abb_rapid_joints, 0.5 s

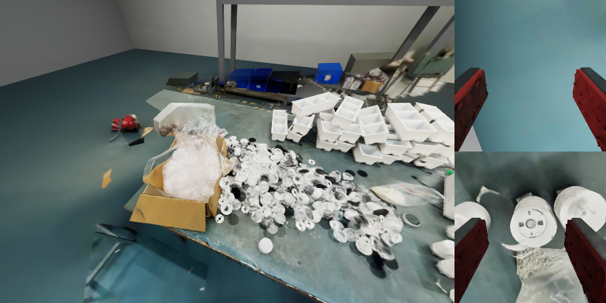R joints 50 -6 140 96 -94 66 -52, 451 -676 127, 1 0 -100, 80 -60 0, 42. L joints -94 1 54 -136 -54 121 -47, 504 724 290, 7 73 -68, 25 -67 -70, 46. Base. Camera 390 -1 600, 69 0 -72, 0 -100 0
T_ROB_R: MoveAbsJ [50.4,-6.2,140.1,95.7,-94.4,66.1,-52.0], vmax, fine, tool0;
T_ROB_R: g_MoveTo 41.8;
T_ROB_L: MoveAbsJ [-93.8,1.1,54.0,-136.1,-54.4,121.4,-47.0], vmax, fine, tool0;
T_ROB_L: g_MoveTo 46.1;
Set_base [0.0,0.0,0.0];

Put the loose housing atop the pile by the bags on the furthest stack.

T_ROB_R: MoveAbsJ [44.3,0.6,145.8,93.0,-93.9,65.2,-51.8], vmax, fine, tool0;
T_ROB_R: g_MoveTo 41.5;
T_ROB_L: g_MoveTo 44.5;
